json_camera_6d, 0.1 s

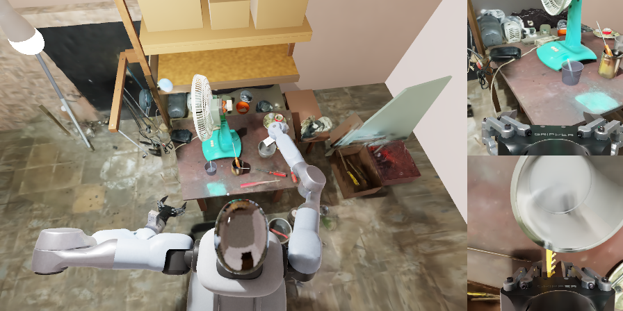R 310 -66 1572, 28 21 94, -50 -80 33, 30. L -289 222 1274, 26 -44 86, 95 27 -15, 103. Camera 1353, -1 -49 -87
{"right": {"position": [0.310, -0.066, 1.572], "rotation": [-0.821, 0.558, 0.124, -0.497, -0.804, 0.327], "gripper": 0.030}, "left": {"position": [-0.289, 0.222, 1.274], "rotation": [0.164, -0.859, -0.486, 0.951, 0.268, -0.154], "gripper": 0.103}}

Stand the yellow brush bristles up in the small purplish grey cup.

{"right": {"position": [0.310, -0.062, 1.576], "rotation": [-0.817, 0.565, 0.116, -0.504, -0.798, 0.331], "gripper": 0.023}, "left": {"position": [-0.289, 0.222, 1.275], "rotation": [0.163, -0.858, -0.486, 0.951, 0.267, -0.153], "gripper": 0.103}}
